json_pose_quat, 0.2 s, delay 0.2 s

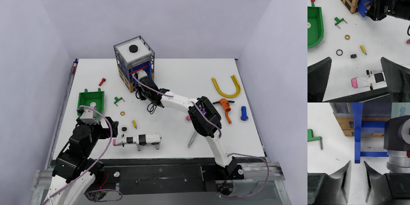R 447 97 77, 71 41 -57, 50 -86 0, 19. L 187 243 227, 92 -23 -33, -14 -95 27, 93. Camera -169 60 981, 52 -3 -86, -3 -100 2
{"right": {"position": [0.447, 0.097, 0.077], "rotation": [0.120, -0.856, -0.232, -0.445], "gripper": 0.019}, "left": {"position": [0.187, 0.243, 0.227], "rotation": [0.155, 0.814, 0.019, 0.559], "gripper": 0.093}}

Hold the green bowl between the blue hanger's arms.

{"right": {"position": [0.450, 0.099, 0.087], "rotation": [0.122, -0.851, -0.226, -0.459]}}
